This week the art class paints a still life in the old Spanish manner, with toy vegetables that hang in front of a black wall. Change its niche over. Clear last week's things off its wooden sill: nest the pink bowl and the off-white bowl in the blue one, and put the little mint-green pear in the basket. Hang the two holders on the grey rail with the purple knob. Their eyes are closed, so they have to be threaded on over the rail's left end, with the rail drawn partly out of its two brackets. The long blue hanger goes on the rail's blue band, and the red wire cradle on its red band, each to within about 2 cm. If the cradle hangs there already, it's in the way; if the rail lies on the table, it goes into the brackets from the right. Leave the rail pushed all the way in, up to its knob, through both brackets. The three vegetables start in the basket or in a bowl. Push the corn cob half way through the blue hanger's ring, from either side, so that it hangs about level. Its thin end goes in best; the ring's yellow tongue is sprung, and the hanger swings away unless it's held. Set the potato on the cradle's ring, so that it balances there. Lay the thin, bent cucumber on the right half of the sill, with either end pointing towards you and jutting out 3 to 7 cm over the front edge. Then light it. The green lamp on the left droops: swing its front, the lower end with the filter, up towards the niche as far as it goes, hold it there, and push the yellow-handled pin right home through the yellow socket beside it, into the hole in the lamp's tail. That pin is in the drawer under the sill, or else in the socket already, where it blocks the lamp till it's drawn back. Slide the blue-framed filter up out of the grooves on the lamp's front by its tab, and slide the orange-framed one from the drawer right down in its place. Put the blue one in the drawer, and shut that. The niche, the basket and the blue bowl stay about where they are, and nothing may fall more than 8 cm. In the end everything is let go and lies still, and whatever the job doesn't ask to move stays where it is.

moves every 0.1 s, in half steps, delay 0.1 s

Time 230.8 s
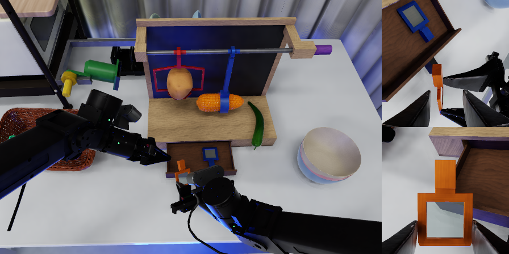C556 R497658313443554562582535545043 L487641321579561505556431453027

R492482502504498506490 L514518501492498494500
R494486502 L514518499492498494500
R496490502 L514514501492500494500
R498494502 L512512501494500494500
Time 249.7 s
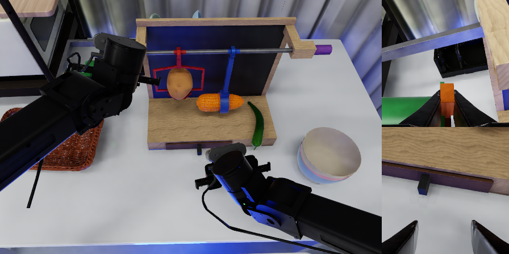C556 R521649323481566572597500525042 L458606363481546587595530505010

hold
L502502502
hold
L502502502498498500519
L502502502500498500519
L502500500500500498515
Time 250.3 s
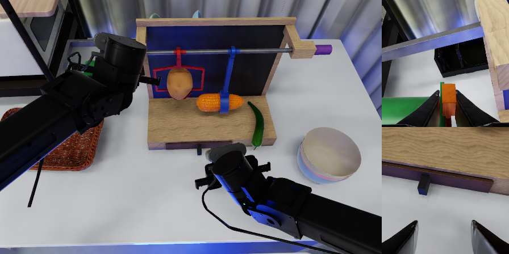C556 R521649323481566572597500525042 L458607364480546586595531505019

L504498500
L504498500
L506502500
L506502500
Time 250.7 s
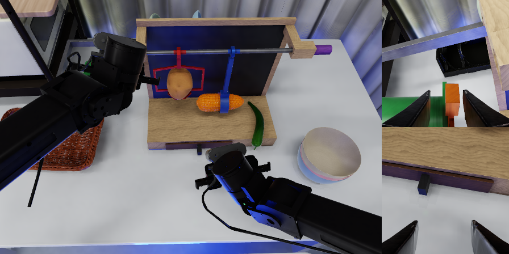C556 R521649323481566572597500525042 L457606363480546586595531506027

L506500500
L506500502
L509494488
L513486477
L515478455
L515474441
L510476436498500498510
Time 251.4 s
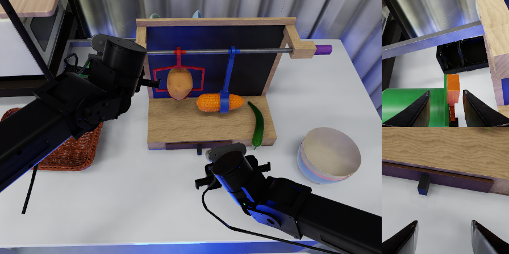C556 R521649323481566572597500525042 L459603358480546587595531506027

L503484442498498500510
L499492452498498500506
L500494460
L501496474
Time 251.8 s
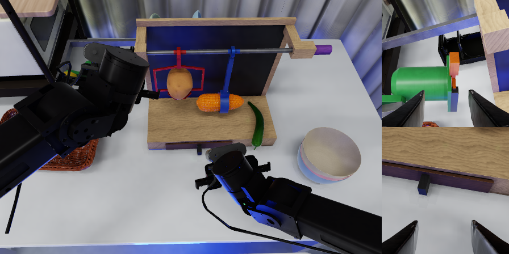C556 R521649323481566572597500525042 L459600349480546587595531505037

L501498478500500498507
L501496480500500498507
L503498480
L501498482
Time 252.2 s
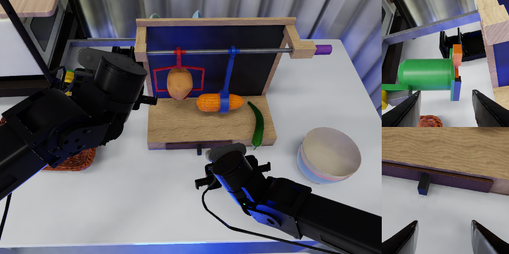C556 R521649323481566572597500525042 L459598344480546587595530506043

L501498482
L501498482
L501498484
L503500490
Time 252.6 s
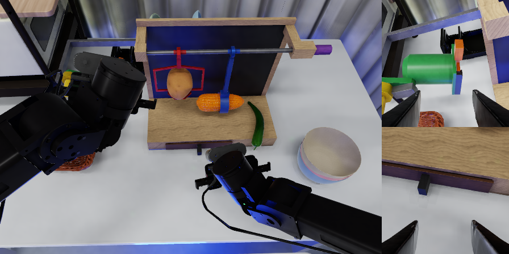C556 R521649323481566572597500525042 L458597341480546587595530506043

L502500494
L504502498
hold
hold
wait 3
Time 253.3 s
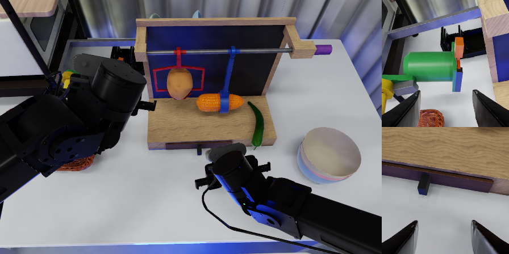C556 R521649323481566572597500525042 L459597340480546587595530506043

hold
hold
hold
hold
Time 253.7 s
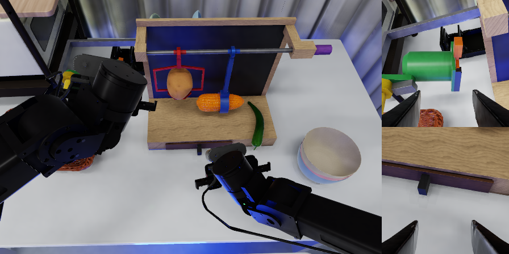C556 R521649323481566572597500525042 L459597340481546587595530506043

hold
hold
hold
hold
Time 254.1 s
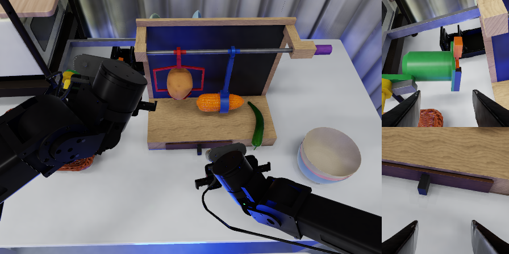C556 R521649323481566572597500525042 L459597340481546587595530506043

hold
hold
hold
hold
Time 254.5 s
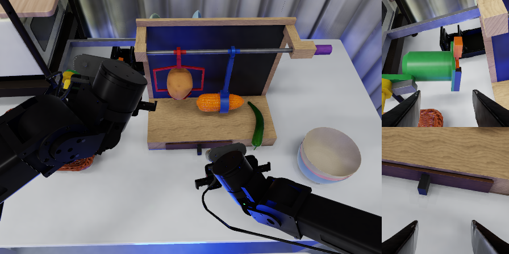C556 R521649323481566572597500525042 L459597340481546587595530506043

hold
hold
hold
hold
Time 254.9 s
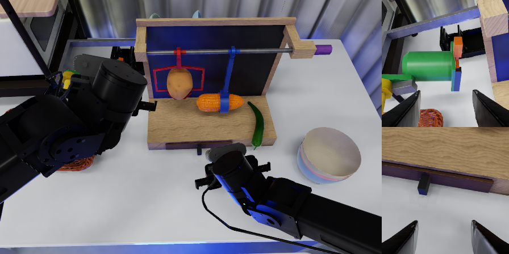C556 R521649323481566572597500525042 L459597340481546587595530506043

done
